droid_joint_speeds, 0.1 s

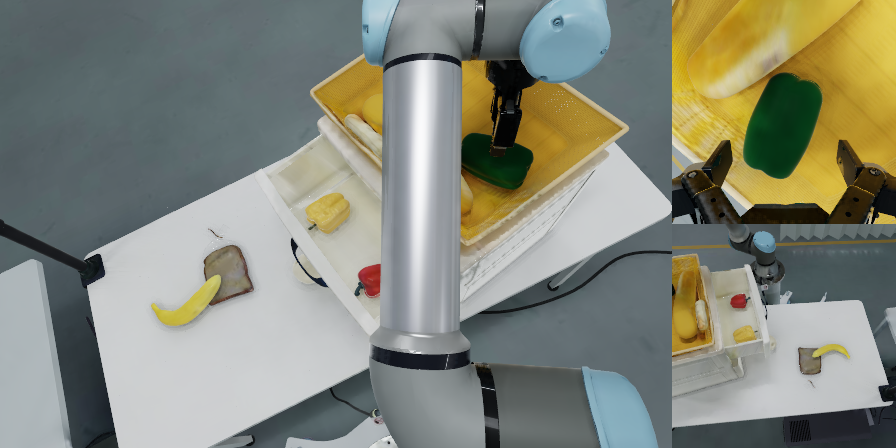R joints 89 -111 -49 -120 91 -85, 570 -134 438, -17 1 -99, 98 -11 -17, 88. Camera 151 -1 1053, 39 16 -91, 7 -99 -15

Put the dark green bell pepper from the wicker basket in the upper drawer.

[0.00, 0.08, -0.27, 0.19, 0.00, -0.01, 0.00]
